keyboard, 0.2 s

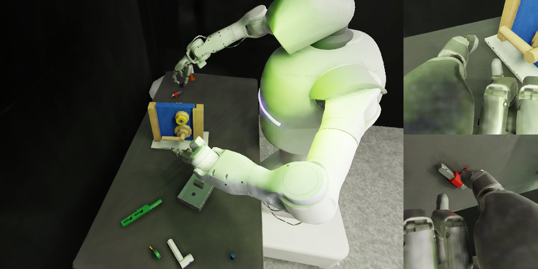R -117 760 1152, -3 96 -27, 76 -15 -63, 32, tips -52 -70 199, -48 -108 198, -29 -73 101, -9 -76 96, 11 -84 87. L -100 705 605, -77 0 63, 45 71 55, 33, tips -46 75 196, -46 117 195, -23 80 98, -2 81 92, 15 86 84. Camera 826, 0 72 70, 100 0 0

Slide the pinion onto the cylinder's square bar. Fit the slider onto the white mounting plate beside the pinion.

R> f1 w10 i2 j1 z2 L> a1 s2 i1 q1 l1 z3
